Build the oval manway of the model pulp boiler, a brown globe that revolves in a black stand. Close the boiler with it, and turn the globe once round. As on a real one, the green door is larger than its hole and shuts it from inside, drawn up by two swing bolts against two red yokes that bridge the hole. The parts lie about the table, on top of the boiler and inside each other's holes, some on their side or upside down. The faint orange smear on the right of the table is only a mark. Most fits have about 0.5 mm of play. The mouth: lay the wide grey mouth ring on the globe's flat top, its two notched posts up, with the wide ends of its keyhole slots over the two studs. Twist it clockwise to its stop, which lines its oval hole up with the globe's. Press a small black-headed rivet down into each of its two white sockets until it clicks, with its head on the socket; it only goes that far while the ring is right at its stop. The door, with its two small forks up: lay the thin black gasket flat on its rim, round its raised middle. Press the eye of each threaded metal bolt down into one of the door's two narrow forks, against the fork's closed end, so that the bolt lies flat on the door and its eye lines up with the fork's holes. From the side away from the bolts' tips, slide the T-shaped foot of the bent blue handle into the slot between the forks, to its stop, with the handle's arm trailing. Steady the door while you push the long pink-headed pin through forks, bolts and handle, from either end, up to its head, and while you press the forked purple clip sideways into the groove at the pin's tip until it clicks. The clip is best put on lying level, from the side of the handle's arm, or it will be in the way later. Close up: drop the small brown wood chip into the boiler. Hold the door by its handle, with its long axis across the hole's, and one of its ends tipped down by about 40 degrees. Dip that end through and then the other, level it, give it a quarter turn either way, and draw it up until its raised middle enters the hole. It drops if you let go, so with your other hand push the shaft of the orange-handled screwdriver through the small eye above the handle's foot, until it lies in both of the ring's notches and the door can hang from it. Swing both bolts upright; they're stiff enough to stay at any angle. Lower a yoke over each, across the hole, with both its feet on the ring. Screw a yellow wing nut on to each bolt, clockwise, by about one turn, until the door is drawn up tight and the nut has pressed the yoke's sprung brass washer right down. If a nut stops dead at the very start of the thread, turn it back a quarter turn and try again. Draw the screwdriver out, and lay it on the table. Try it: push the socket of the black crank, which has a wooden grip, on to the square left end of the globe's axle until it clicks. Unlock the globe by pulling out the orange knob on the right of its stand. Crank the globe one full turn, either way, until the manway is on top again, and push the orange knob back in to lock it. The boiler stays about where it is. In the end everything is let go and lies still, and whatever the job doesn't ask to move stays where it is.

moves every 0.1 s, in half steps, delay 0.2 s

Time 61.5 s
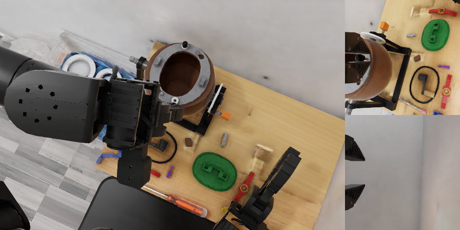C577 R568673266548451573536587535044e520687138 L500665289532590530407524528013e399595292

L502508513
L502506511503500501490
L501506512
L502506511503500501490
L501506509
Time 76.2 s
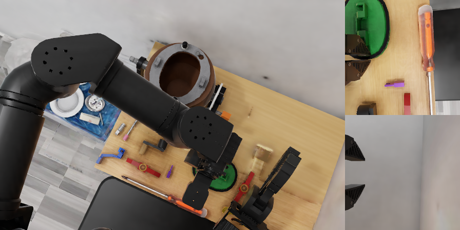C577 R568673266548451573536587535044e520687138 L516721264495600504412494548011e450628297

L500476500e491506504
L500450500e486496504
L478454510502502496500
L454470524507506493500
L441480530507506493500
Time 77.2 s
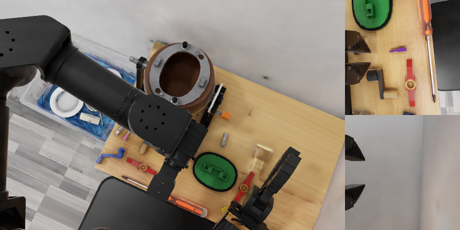C577 R568673266548451573536587535044e520687138 L502711272501599510414496551018e431623302

L436500526507506496500e423478494
L437500528508504494500e423480489
L435500529507506493500
L435504525506506494500
L436504526506504494500
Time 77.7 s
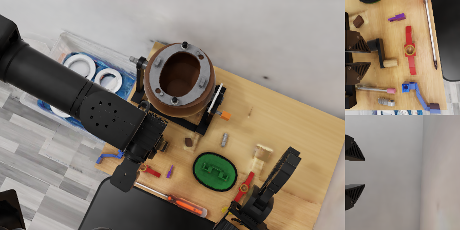C577 R568673266548451573536587535044e520687138 L485711281509598517416498555018e409619300

L439502524506504494500
L448502523507504496500
L464502515505504497500
L472510509
L477514508501502497500
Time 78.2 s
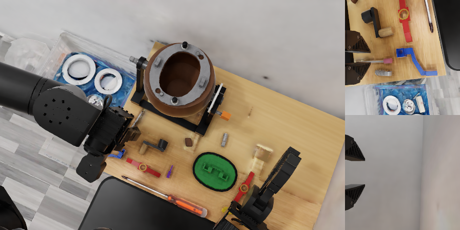C577 R568673266548451573536587535044e520687138 L471712288514596522418499558018e389620294

L481516508
L484512506502500499500
L486510504
L488510501
L491510501501502497500
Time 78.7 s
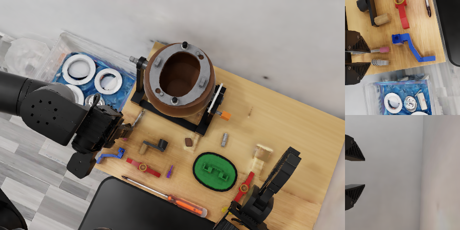C577 R568673266548451573536587535044e520687138 L465715291517596524419499559018e381623290

L491510504
L488508501
L493506500
L498504501
hold
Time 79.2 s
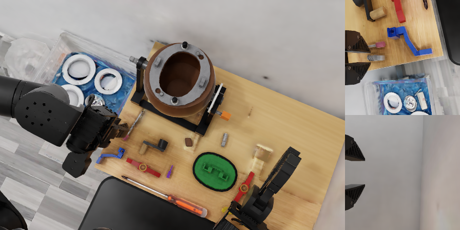C577 R568673266548451573536587535044e520687138 L463717291518595525420500560018e378624288

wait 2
L501510502500502500507
L505518504500502500507
L502518503500500500506
L501510502
L501510502
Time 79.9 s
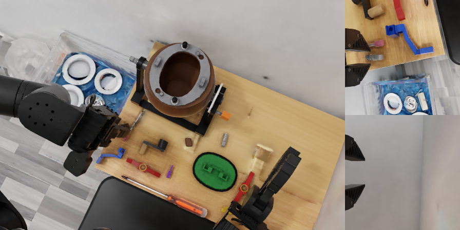C577 R568673266548451573536587535044e520687138 L463719292518595525420500560022e379625288

L504510502
L504512502
L504512502
L502512503
L501508502
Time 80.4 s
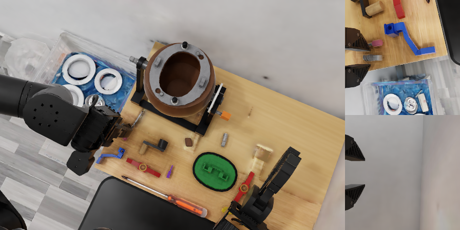C577 R568673266548451573536587535044e520687138 L464722293518595525420500560024e380625289

hold
hold
hold
L501500502500502500475
L500500500500502500475
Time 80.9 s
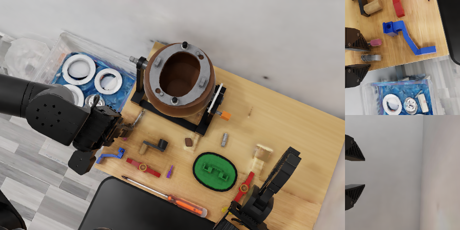C577 R568673266548451573536587535044e520687138 L464723293518595525420500560024e381626290

L500500500500500500483
L499500498500500500487
L499500498500500500487
L499500498500500500487
L499480498
L499460498
L525460483503500498490
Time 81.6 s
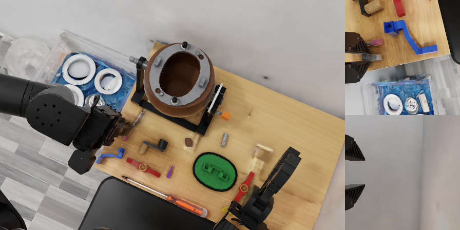C577 R568673266548451573536587535044e520687138 L464723293519595525420500560014e381626290

L547470466506498494490
L555478449504498492490
L534486465
L540488470501502497490
L556486472503500498490
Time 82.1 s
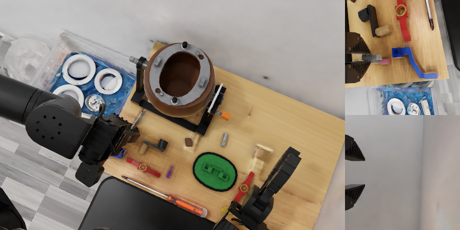C577 R568673266548451573536587535044e520687138 L471715288520594528418501558014e385624292

L567484467505502497490
L542490477
L544490483
L558488483501500497490
L573486482
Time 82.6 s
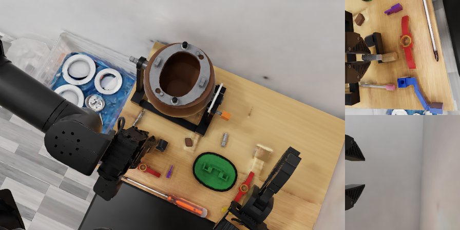C577 R568673266548451573536587535044e520687138 L484712280523593530419501558014e401624299

L547492488
L549492491503502498490
L560492486
L573492482e586488502
L549494491e557488498
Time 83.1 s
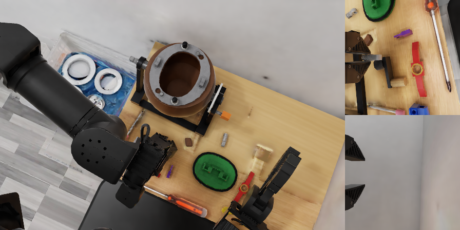C577 R568673266548451573536587535044e520687138 L498710276524592531419502559014e417624302

L550498493500496500490
L559504484498492501490
L569504480497494502490
L547504488
L538508492497492502490
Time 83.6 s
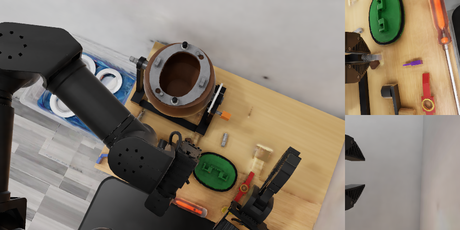C577 R568673266548451573536587535044e520687138 L511710273523592531418502557014e434624301

L531514489496490505490
L533512488495490503490
L526510492497492502490
L520508494498494501490
L516506494498496501490
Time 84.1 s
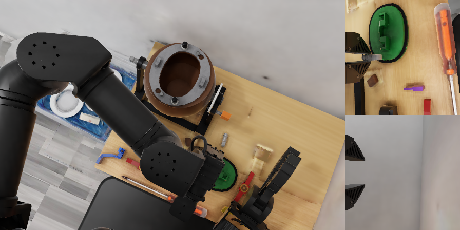C577 R568673266548451573536587535044e520687138 L522713269518594528414501551014e446627298

L514504496497496502490
L514504496
L513504494499496503490
L511504495e510524493
L512502497498496501490e505526497
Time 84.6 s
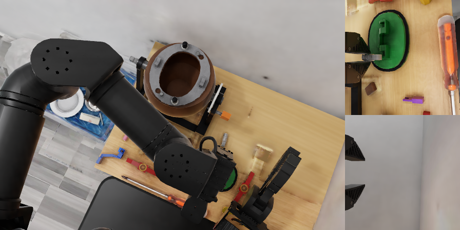C577 R568673266548451573536587535044e520687138 L525715268516595527412501548014e450629297

L507502496
L503500498
hold
hold
hold
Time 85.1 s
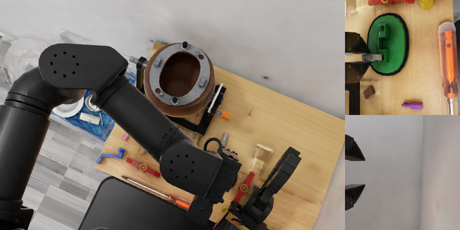C577 R568673266548451573536587535044e520687138 L527715267514595527411500546014e452633296

L499504503504502509490
L499508506507504517490
L501508504505504511490
L501506504
L501504502
L503504501
L502504499499500498490
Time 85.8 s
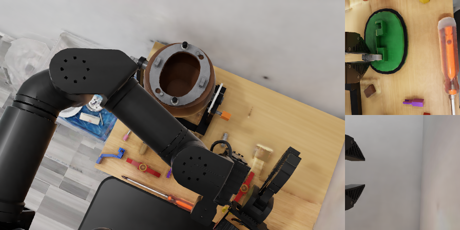C577 R568673266548451573536587535044e520687138 L527717267507595530412492547014e456632294

L502506499497500495490
L500508500497500492490
L497510499501500490490
L496512498501500490490e478524507
L495514496501502490490e477528506
